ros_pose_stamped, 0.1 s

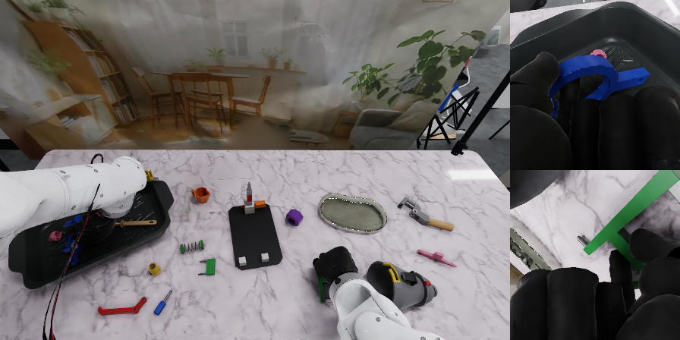R 371 -208 7, 1 -7 -100, -100 -1 -1, 12, tips -11 -137 183, 2 -159 189, -24 -135 99, -2 -129 88, 10 -129 84. L 447 460 79, -54 84 -6, 38 18 -91, 10, tips -7 148 193, 3 157 181, -23 135 90, -9 132 79, 7 126 76. Camera 96 -11 705, 68 0 -73, 0 -100 1
right_pose: {position: {x: 0.3706, y: -0.2076, z: 0.0072}, orientation: {x: 0.711, y: -0.703, z: 0.029, w: 0.022}}
right_gripper: {position: 0.0120}
right_thumb: {thumb_x: -0.0112, thumb_y: -0.1368, thumb_z: 0.1829}
right_index: {index_x: 0.0021, index_y: -0.1586, index_z: 0.1888}
right_middle: {middle_x: -0.0238, middle_y: -0.1348, middle_z: 0.0987}
right_ring: {ring_x: -0.0025, ring_y: -0.1292, ring_z: 0.0883}
right_little: {little_x: 0.0104, little_y: -0.1287, little_z: 0.0842}
left_pose: {position: {x: 0.4473, y: 0.4602, z: 0.0785}, orientation: {x: -0.640, y: -0.345, z: 0.049, w: 0.685}}
left_gripper: {position: 0.0099}
left_thumb: {thumb_x: -0.0068, thumb_y: 0.1475, thumb_z: 0.1928}
left_index: {index_x: 0.0030, index_y: 0.1566, index_z: 0.1807}
left_middle: {middle_x: -0.0226, middle_y: 0.1346, middle_z: 0.0897}
left_ring: {ring_x: -0.0095, ring_y: 0.1321, ring_z: 0.0792}
left_little: {little_x: 0.0068, little_y: 0.1259, little_z: 0.0758}

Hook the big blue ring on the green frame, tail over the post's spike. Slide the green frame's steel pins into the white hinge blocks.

right_pose: {position: {x: 0.3696, y: -0.2074, z: 0.0101}, orientation: {x: 0.711, y: -0.703, z: 0.026, w: 0.025}}
right_gripper: {position: 0.0000}
right_thumb: {thumb_x: -0.0113, thumb_y: -0.1367, thumb_z: 0.1830}
left_pose: {position: {x: 0.4470, y: 0.4598, z: 0.0852}, orientation: {x: -0.640, y: -0.345, z: 0.048, w: 0.685}}
left_gripper: {position: 0.0000}
left_thumb: {thumb_x: -0.0069, thumb_y: 0.1475, thumb_z: 0.1928}
